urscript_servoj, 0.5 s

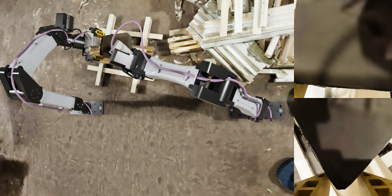R joints 70 125 101 -29 13 15, 228 115 104, 42 48 -77, 76 -64 2, 31. L joints -6 97 64 -53 43 85, 288 259 96, -3 -68 -74, -100 4 0, 93. Camera 4 -199 883, 5 29 -96, 1 -96 -29
servoj([1.2182, 2.1736, 1.7682, -0.5061, 0.2343, 0.2660]) # right
rq_move(172) # right
servoj([-0.1064, 1.6955, 1.1128, -0.9310, 0.7422, 1.4791]) # left
rq_move(5) # left

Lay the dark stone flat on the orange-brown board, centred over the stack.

servoj([1.2187, 2.1809, 1.7137, -0.3124, 0.2172, 0.2643]) # right
rq_move(182) # right
servoj([-0.1225, 1.7208, 1.0105, -0.8704, 0.9254, 1.5209]) # left
rq_move(21) # left
